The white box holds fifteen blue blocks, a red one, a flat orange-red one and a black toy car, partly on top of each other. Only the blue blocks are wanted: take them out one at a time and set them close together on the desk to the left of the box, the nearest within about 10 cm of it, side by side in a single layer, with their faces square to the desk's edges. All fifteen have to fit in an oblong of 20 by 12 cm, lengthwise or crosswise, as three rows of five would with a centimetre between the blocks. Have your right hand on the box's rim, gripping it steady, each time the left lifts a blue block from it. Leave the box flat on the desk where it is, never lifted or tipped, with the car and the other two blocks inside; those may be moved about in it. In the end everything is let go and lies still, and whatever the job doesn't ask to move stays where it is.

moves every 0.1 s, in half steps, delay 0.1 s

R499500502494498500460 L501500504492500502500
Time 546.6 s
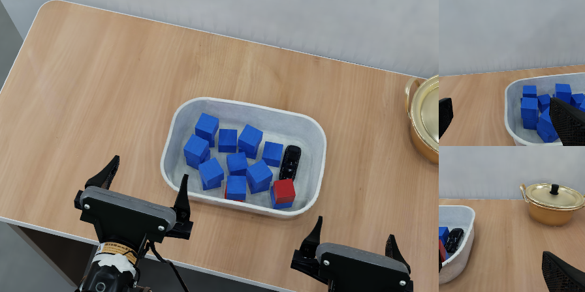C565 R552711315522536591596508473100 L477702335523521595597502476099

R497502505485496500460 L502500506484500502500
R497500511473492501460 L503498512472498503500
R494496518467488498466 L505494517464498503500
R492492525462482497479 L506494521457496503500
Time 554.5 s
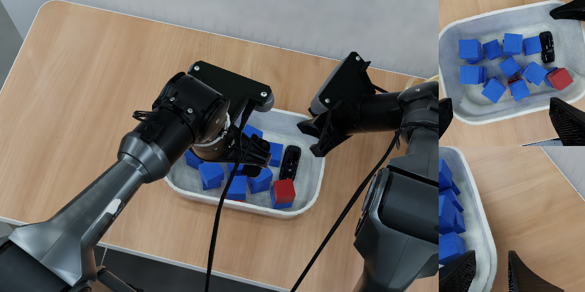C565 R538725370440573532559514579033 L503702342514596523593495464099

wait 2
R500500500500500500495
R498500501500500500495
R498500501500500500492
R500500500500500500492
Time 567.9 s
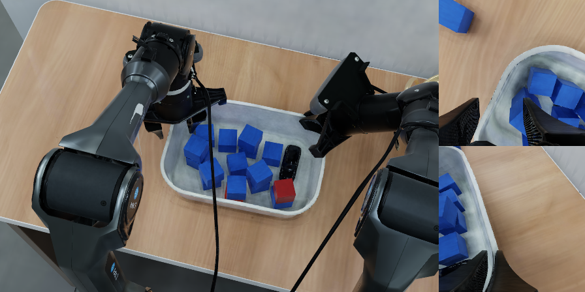C565 R538725370439573532559515579010 L485721360498600500594502533045

L546490455499472498500
L544490455499472498500
L535490466499478498500
L527492470500484500500
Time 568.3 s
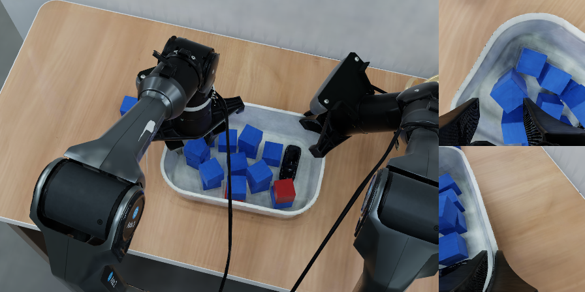C565 R538725370439573532559515579010 L492720354497600499589503546045

L524492473500490500500
L522492474500494500500
L519490477500494500500
L515490480
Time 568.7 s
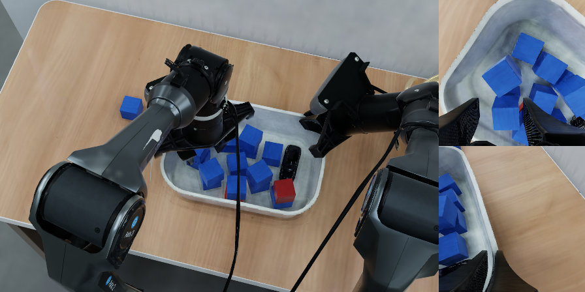C565 R538725370439573532559515579010 L496720351497600499586503551045

L513492480
L513492480500496500500
L513492480
L511492485
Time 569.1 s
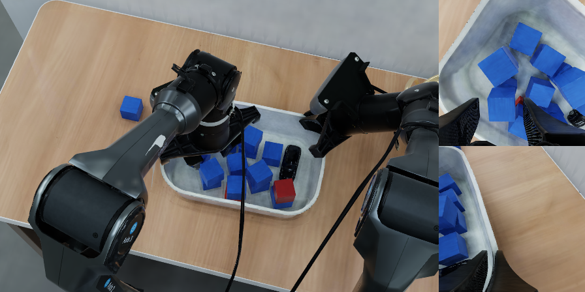C565 R538725370439573532559515579010 L498720349497600499585503553045

L506492490
L502492493
L500492494
L500492494
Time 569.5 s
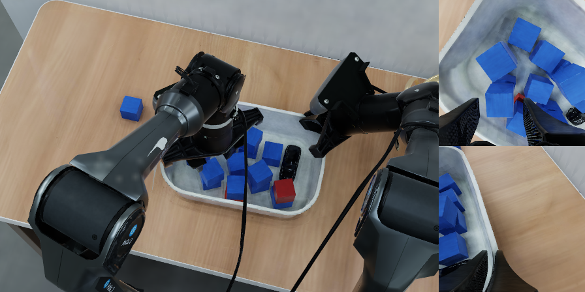C565 R538725370439573532559515579010 L499720348497600500584503554045

L502492493
L500494494
L500496494
L501496496
L501496496
L499498496
L499498496
L499498496
L499496496
L499498496
L499498496
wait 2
L498518494
L498540492
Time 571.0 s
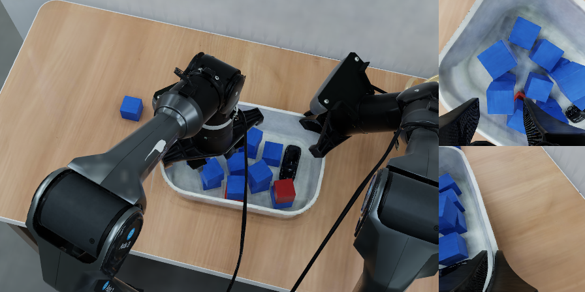C565 R538725370439573532559515579010 L499719348497600500584503554045

L501546496
L505542503
L506528507
L506516507
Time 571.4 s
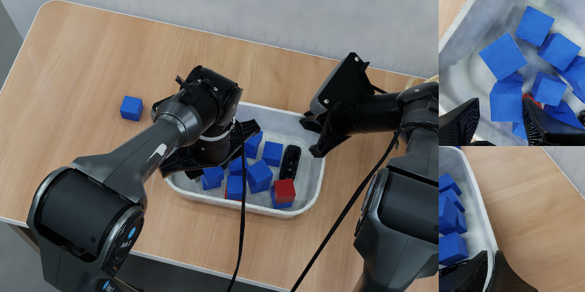C565 R538725370439573532559515579010 L498725346496600499584504554045

L505510505499502498460
L505508505499502498460
L505508505500502500469
L503508505500500500472
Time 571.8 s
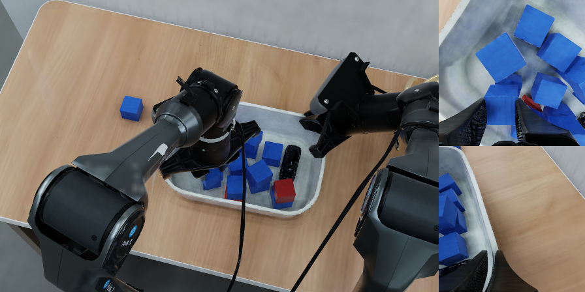C565 R538725370439573532559515579010 L498725346497600499584503554029

L503508503500502500472
L503508503500502500472
L503484505501502498490
L503460505503502497490
L493444514507504496490
L481434523509506496490
L461446539511516495490
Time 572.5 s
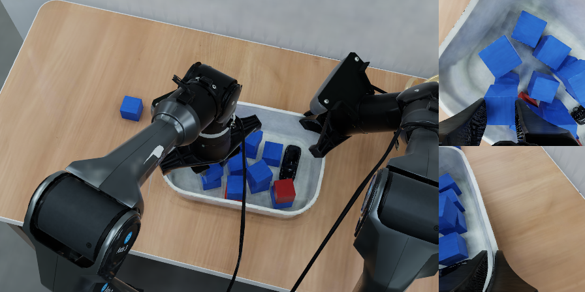C565 R538725370439573532559515579010 L498720347498600501585501553029

L445458551510524497490
L443470552510526499490
L442478554509528502490
L436486558507530504490
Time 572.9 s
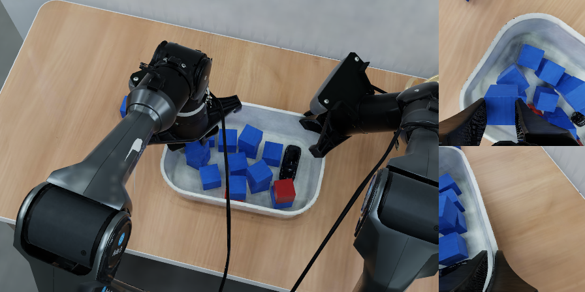C565 R538725370439573532559515579010 L490714354500600506589497545029

L435490560505534505490
L432496563503534505490
L430500564502534508490
L429500562502534508490
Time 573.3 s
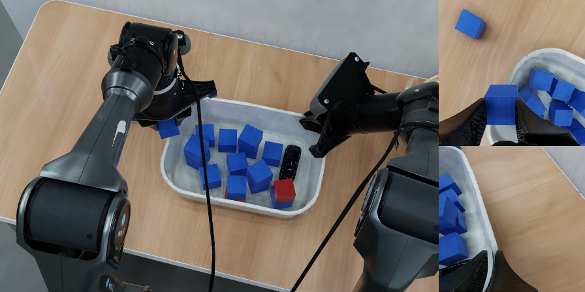C565 R538725370439573532559515579010 L480713362501600509595497530029

L429502562502534508490
L427504562502536508490
L427504562502534508490
L429514560500534508490
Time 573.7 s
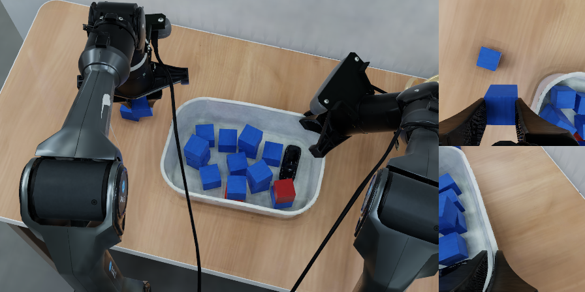C565 R538725370439573532559515579010 L469713371500599510599499513029

L430526557498534507490
L435530552496532507490
L445544543493530506490
L457552534493526504490
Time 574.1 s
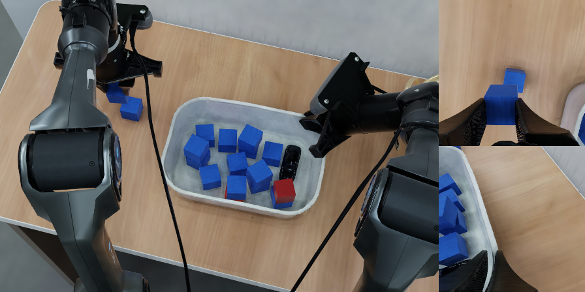C565 R538725370439573532559515579010 L458717379499600508600501497029

L466554527492522502490
L475542525497516503490
L481534523499510502490
L486530518499508502490
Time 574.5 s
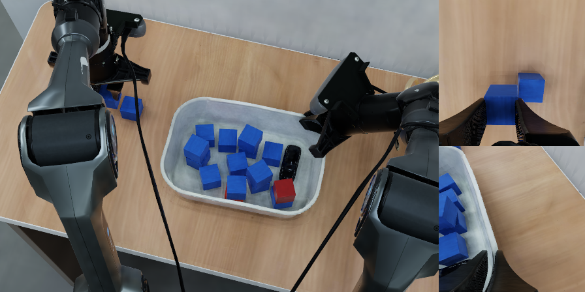C565 R538725370439573532559515579010 L454725381500600502599500487029

L489528515
L489526515498504501490
L489524513
L491522513498504501490
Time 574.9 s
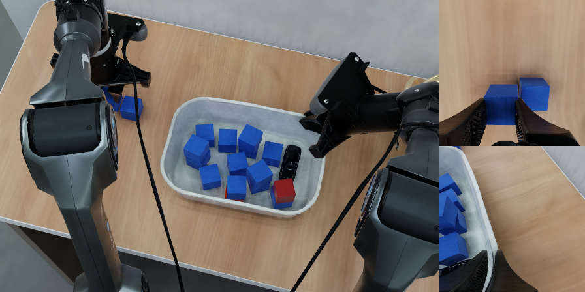C565 R538725370439573532559515579010 L454729381500600500599500485029

L491520513
L491522513499504502490
L491516513
L491510513
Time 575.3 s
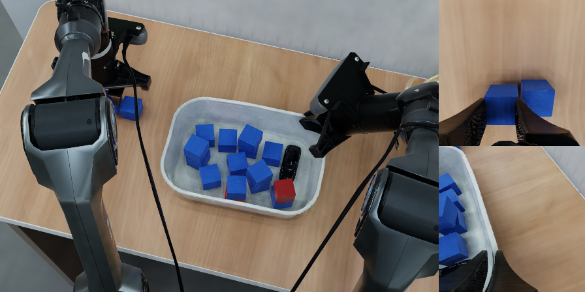C565 R538725370439573532559515579010 L454732381501600497599499484029

L491506513
L491502513
L491504513
L491504513
L491504513
L490502511
L491502513
L494502510
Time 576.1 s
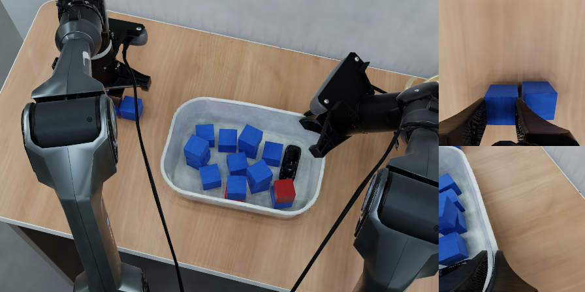C565 R538725370439573532559515579010 L454733382500600497599499484029

L494502508
L494502508
L494502508
L496502507
L496502507
L496502507
L494502508
L493502506
L495502505
L497502505
L497502505
L497502503
L497502503
L497500503
L497500503
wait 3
L500506500
L504510499
L504512499
